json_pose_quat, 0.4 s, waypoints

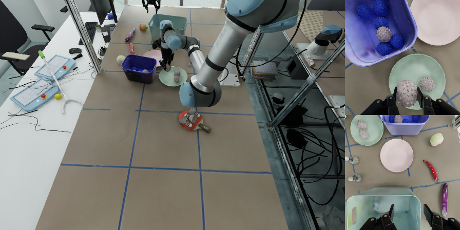R 558 -346 316, 0 -1 -100, 98 -19 0, 70. L 424 93 140, 0 0 -100, -59 -81 0, 47. Camera 369 1119 988, 0 -58 -82, -100 -2 1
{"right": {"position": [0.558, -0.346, 0.316], "rotation": [0.004, 0.773, 0.635, -0.002], "gripper": 0.070}, "left": {"position": [0.424, 0.093, 0.140], "rotation": [0.001, -0.950, 0.311, 0.000], "gripper": 0.047}}

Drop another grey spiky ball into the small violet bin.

{"right": {"rotation": [0.003, 0.773, 0.635, -0.001]}, "left": {"position": [0.505, 0.077, 0.218], "rotation": [0.001, -0.950, 0.312, -0.001], "gripper": 0.007}}
